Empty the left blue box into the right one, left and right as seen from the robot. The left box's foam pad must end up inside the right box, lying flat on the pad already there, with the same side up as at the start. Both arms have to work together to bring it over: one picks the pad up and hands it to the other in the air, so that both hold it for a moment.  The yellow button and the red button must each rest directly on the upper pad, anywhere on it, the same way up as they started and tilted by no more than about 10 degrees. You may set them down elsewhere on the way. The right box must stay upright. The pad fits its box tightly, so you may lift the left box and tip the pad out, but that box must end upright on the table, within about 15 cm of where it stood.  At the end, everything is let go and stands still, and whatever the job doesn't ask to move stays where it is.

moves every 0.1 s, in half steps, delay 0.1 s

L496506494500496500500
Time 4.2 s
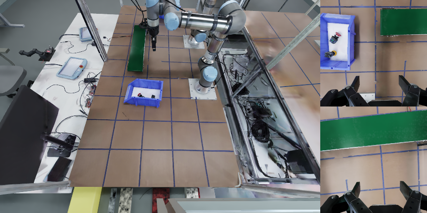C562 R497688586495600500507500600087 L498669471504600503501497600087

L487520474498484498500
L472544445496468496500
L457572407492446494500
L448600372488426490500
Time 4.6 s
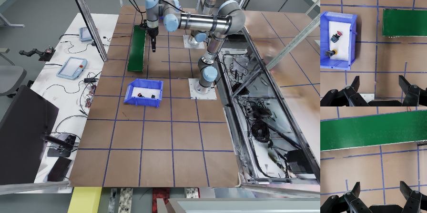C562 R497688586495600500507500600087 L497671468504600502495498600087

L445626336486408488500
L448646308484392487500
L459662287482382487500
L473628333486408490500
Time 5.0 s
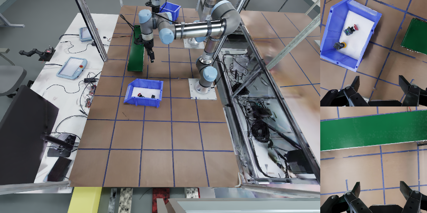C562 R497688586495600500507500600087 L490685450508600499460504592087

L486632326484404491500
L500634324482404491500
L514642313480398489500
L524642315480398489500
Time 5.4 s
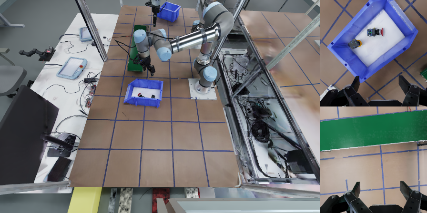C562 R497688586495600500507500600087 L488701429514599497427512567087

L533632329482404489500
L535612357484418491500
L531584393488440492500
L522554431492460494500
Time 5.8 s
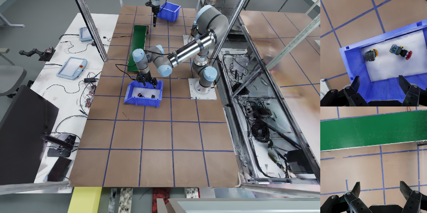C562 R497688586495600500507500600087 L491717408520598496408520532087

L515532460496478496500
L507516480498488498500
L504508490
L502504494
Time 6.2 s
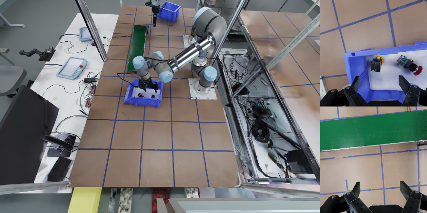C562 R497688586495600500507500600087 L493722402522597496405523520087

L500502496
L500502498
hold
hold
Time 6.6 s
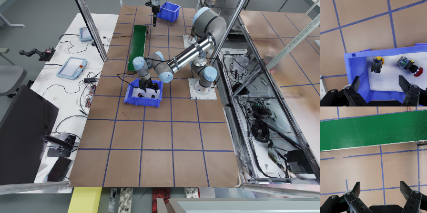C562 R497688586495600500507500600087 L493722401522597496404523519087

hold
hold
hold
hold
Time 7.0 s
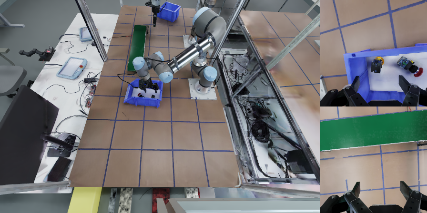C562 R497688586495600500507500600087 L493722401522597496404523519087

hold
hold
hold
hold
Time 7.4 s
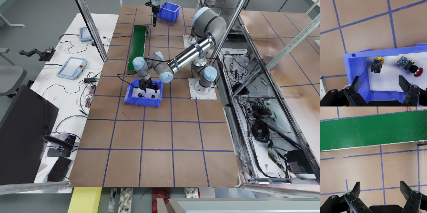C562 R497688586495600500507500600087 L493722401522597496404523519087

hold
hold
hold
hold
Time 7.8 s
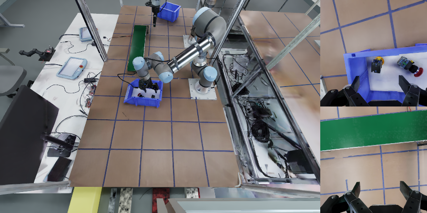C562 R497688586495600500507500600087 L493722401522597496404523519087

hold
hold
hold
hold
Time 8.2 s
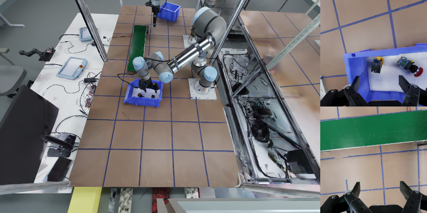C562 R497688586495600500507500600087 L493722401522597496404523519087

hold
hold
hold
hold
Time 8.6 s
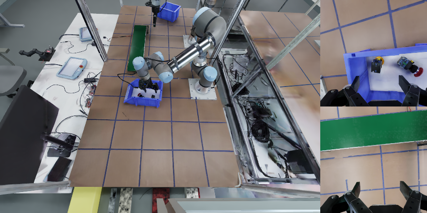C562 R497688586495600500507500600087 L493722401522597496405523519087

hold
hold
hold
hold
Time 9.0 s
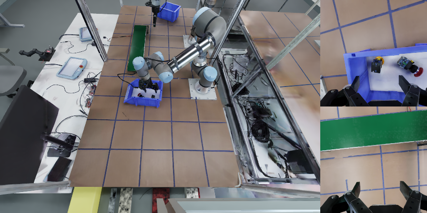C562 R497688586495600500507500600087 L493722401522597496405523519087

hold
hold
hold
L502504498498502500460
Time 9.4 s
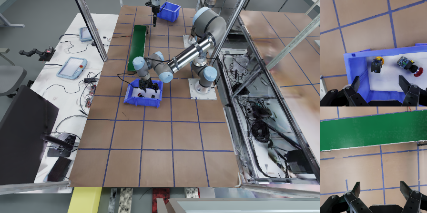C562 R497688586495600500507500600087 L493722401522597496405523519087

L502508496496506502460
L504510494494508502460
L502512494494510502490
L502512494494510502476
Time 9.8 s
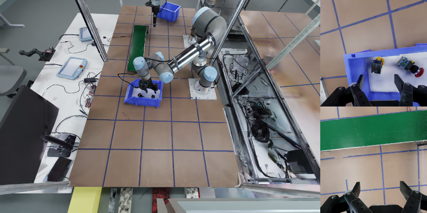C562 R497688586495600500507500600087 L493723401522597494405523520063

L502512494494508502492
L502510496494508502500
L502508496494506500500
L502508496496506500500
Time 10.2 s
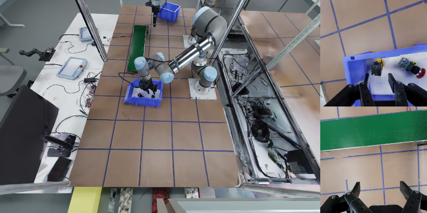C562 R497688586495600500507500600087 L494724400521597491405522523047

L502508496496506500500
L502508496496506500500
L502508496496506502500
L502508496496506502500
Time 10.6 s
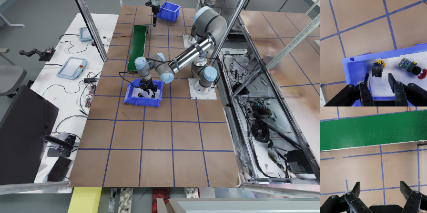C562 R497688586495600500507500600087 L494725400521597489406523525047

L502508496496506502500
L500508498496506502500
L500508498496506500500
L500506498496506500500
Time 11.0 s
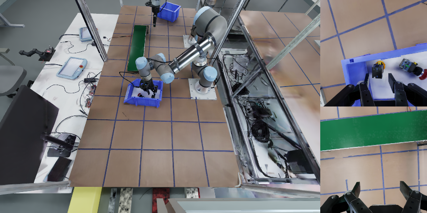C562 R497688586495600500507500600087 L494726400520597487406522527047

L502506496496506500500
L502506498
L500504498
hold
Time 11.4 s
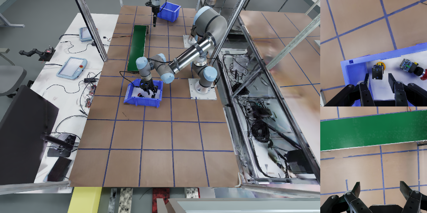C562 R497688586495600500507500600087 L494727399519597486407523528047

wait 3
L500502500
L502506500
L502508500
L502510500
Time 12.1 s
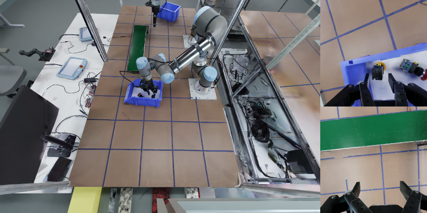C562 R497688586495600500507500600087 L494727399519597485407523529047

L502510500
L504510502
L504510502
L504510502
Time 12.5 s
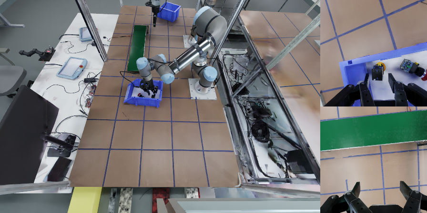C562 R497688586495600500507500600087 L495728399519597485407523529047

L502510500
L502512500500502500500
L502512500
L504512500
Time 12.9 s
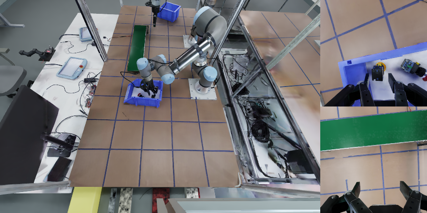C562 R497688586495600500507500600087 L495729399519597485407523529047

L504514500
L504514500
L504518498
L504520498
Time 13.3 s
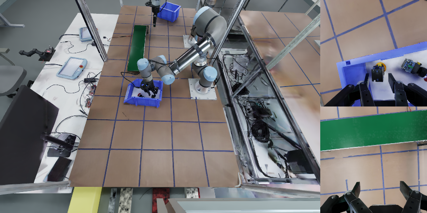C562 R497688586495600500507500600087 L495731399519597484407523530047

L504524496
L506526496
L506526494
L506526494
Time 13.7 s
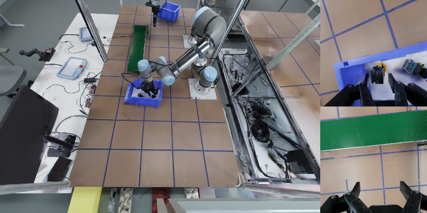C562 R497688586495600500507500600087 L496733399519597484407523530047

L506524494
L506522496
L504520496
L504516496
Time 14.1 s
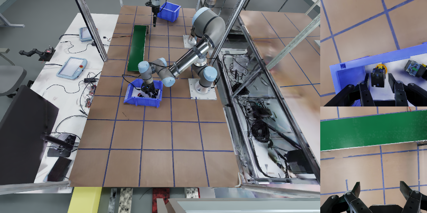C562 R497688586495600500507500600087 L496736399519597484407523530047

L502512498504500508495
L502508498507500516495
L500506500509500524489
L498500500509500528489
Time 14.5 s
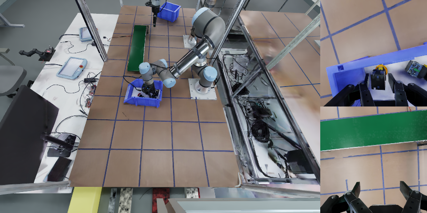C562 R497688586495600500507500600087 L496738399516598485407520531045

L498500500509500524492
L498498498507500520492
L500498498504500512463
L500496498502498508463
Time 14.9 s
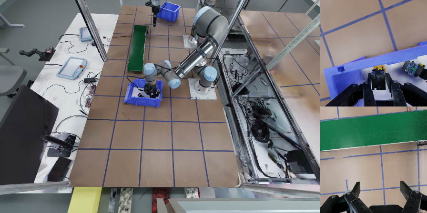C562 R497688586495600500507500600087 L496738399506599489405510531036

L500494500502498504464
L500494500500498502465
L500494500500498502470
L500494500500500500470
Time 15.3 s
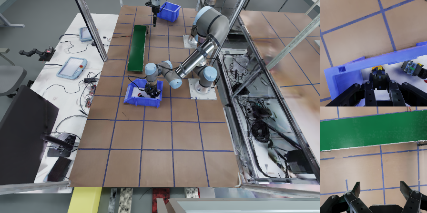C562 R497688586495600500507500600087 L496738399504599489405507531030

L498482502500500500470
L496472504
L492462504
L490458504
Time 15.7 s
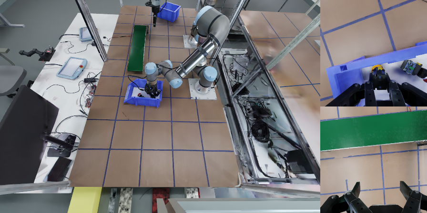C562 R497688586495600500507500600087 L496736399504599489405507531030

L490456506
L490454506
L490452506
L490450506
